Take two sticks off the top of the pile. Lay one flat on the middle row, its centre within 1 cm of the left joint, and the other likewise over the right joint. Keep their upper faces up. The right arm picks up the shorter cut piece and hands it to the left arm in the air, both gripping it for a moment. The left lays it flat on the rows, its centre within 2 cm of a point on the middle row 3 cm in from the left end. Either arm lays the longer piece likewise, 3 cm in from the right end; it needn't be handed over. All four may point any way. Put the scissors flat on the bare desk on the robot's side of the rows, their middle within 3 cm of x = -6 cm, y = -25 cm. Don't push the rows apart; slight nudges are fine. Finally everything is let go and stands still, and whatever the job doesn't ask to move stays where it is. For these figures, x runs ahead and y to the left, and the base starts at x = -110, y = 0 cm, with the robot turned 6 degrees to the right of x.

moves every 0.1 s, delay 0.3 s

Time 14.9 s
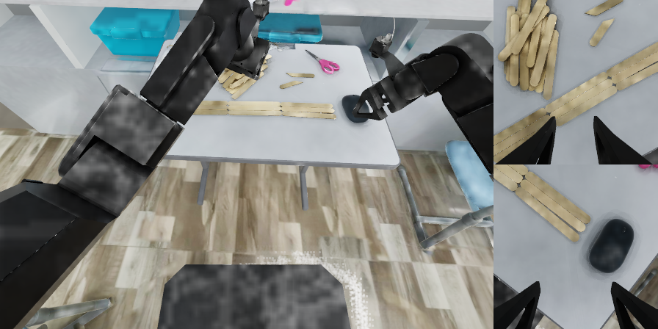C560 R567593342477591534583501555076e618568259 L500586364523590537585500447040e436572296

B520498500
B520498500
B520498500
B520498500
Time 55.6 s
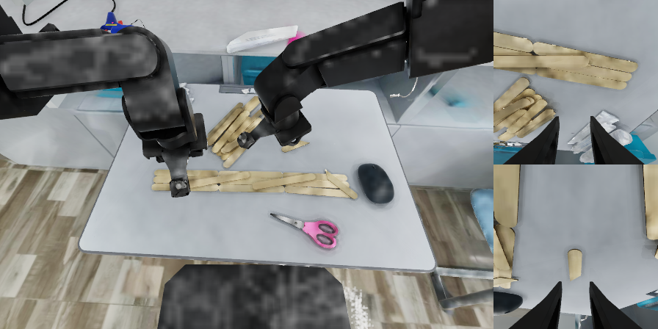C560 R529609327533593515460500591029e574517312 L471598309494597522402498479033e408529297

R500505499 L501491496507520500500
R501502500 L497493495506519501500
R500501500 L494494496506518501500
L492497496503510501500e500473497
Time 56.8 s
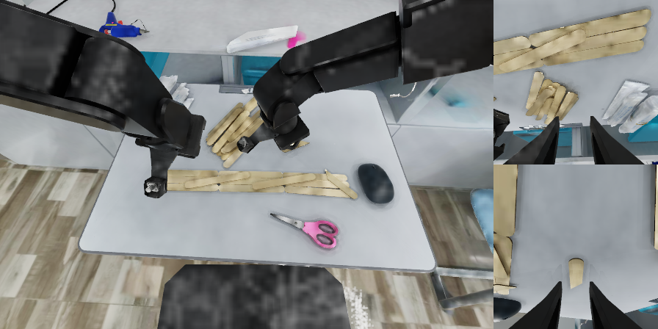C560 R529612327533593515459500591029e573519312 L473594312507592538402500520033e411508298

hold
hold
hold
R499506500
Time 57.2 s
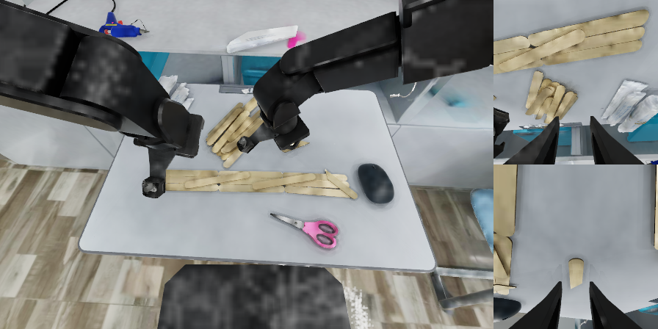C560 R529612327533593515459500591029e573519312 L473593312508592538402500520033e410508298

R498512499
R499514498
R500511499
R500506502e503510499
R500503502e504509499
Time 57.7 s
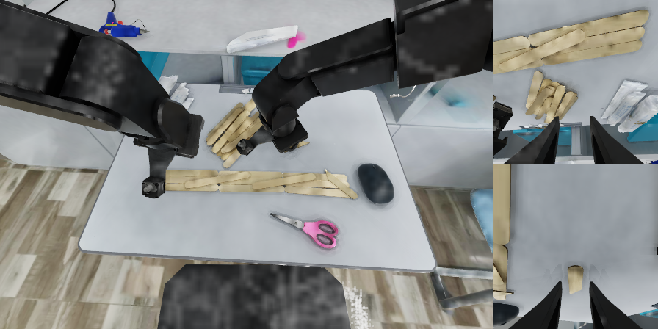C560 R528615327533593515459500591029e573521312 L473593312508592538402500520033e410508298

R499504500
R501504500
R502504500
R502504500
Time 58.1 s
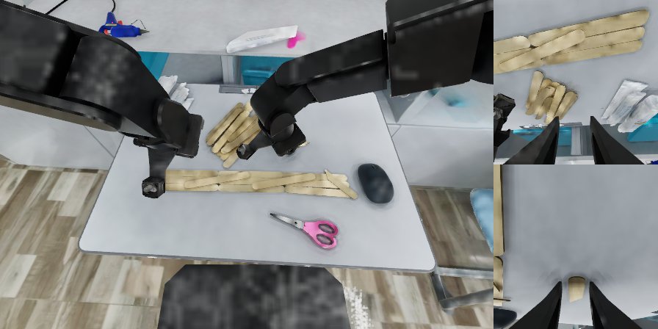C560 R528617327534593515458501591029e572524312 L473593312508592538402500520033e410508298

R502504500499501501481
R502504500499501501481
R503502499500502500490
R503500500500502500495
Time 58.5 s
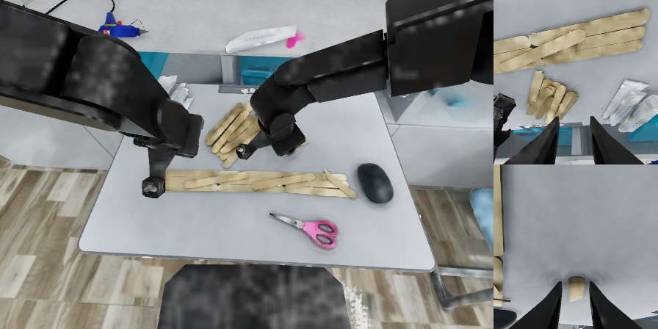C560 R528617327533593515457500590025e572524312 L473593312508592538402500520033e410508298

R502501499499502501495
R502501499499501501495
R502495499499501500505
R502489499
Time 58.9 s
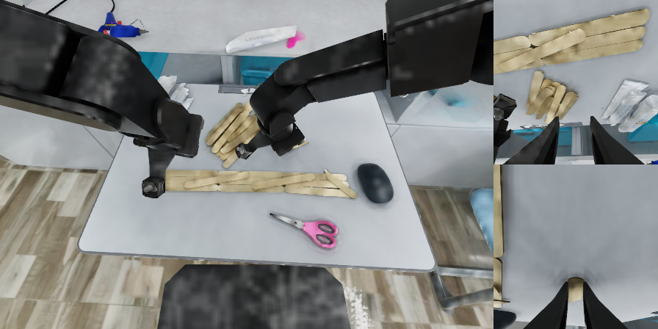C560 R528617327533593515457500591015e572523312 L473593312508592538402500520033e410508298

R501476499
R501464501
R500468506502500502500
R501483506
R502495501
R503497499
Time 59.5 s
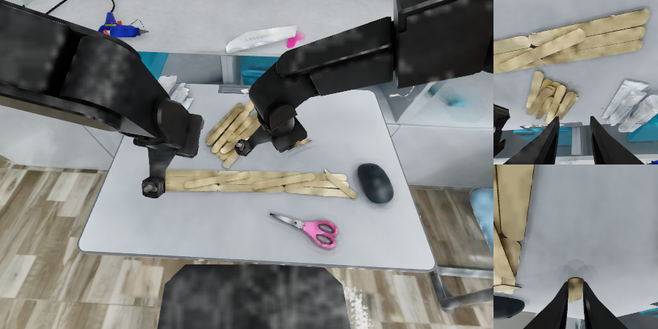C560 R528610326534593514458502591015e573520312 L473593312508592538402500520033e410508298

R503497499
R503497499
R502497500
R500497500
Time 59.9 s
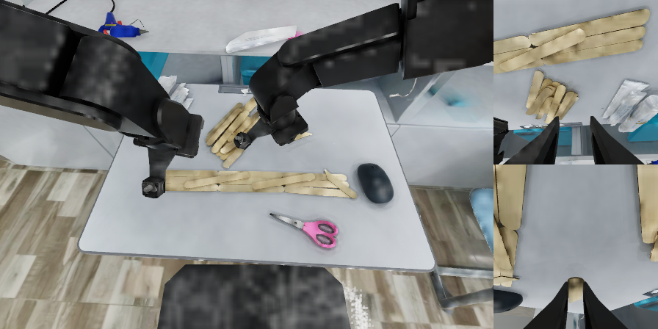C560 R527608327533593515458500591015e574518312 L473593312508592538402500520033e410508298

R500498500
hold
hold
hold
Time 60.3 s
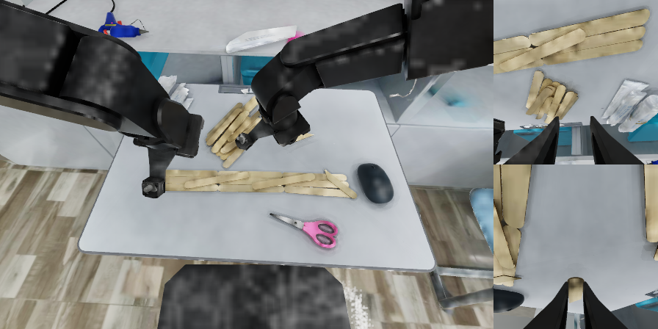C560 R528608326533593514458501591015e575518312 L473593312508592538402500520033e410508298

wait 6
R498499500500509500500
R496499499500517500500
R495500501501518500500
R495501500500519500500e489496502
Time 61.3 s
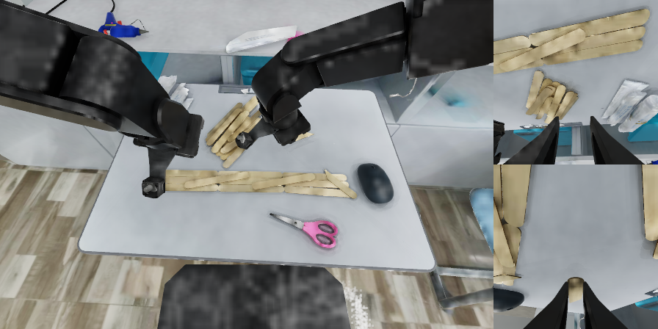C560 R528607326533593513461501592015e575517312 L473593312508592538402500520033e410508298

R494503499500519500500e486494502
R497501502501517497500
R493499501501518499500
R492501501501518499500 Le504495502
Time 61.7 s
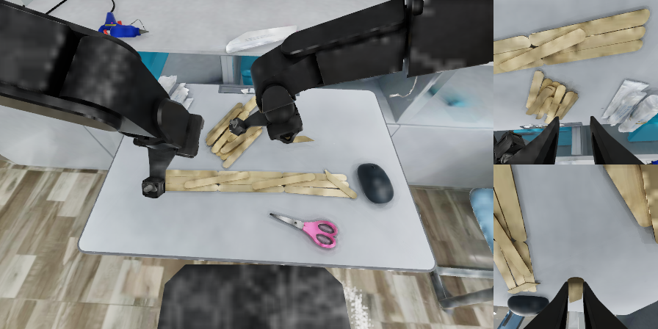C560 R527606325534594502489501599015e575517312 L473593312508592538402500520033e410508298

R491502499499518500500e487497502 Le504495502
R490503498499518500500e486496502 L498501501
R495501501501517497500 L500502500
R494499502501518499500 L501502499
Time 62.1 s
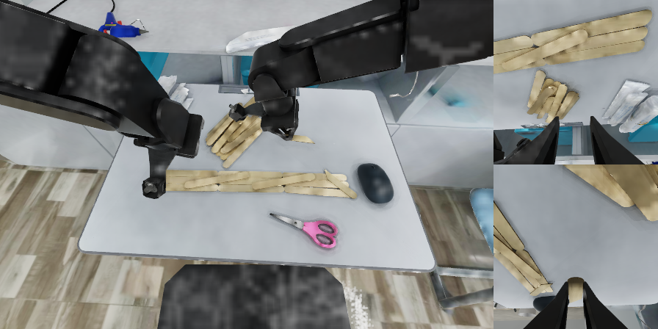C560 R526605326534594493519501598015e573516312 L473593312508592538402501520033e410507298

R492500502501518500500
R491501499500519500500e491498501 L501502499
R492502498500519500500e489497501
R494501501501517498500
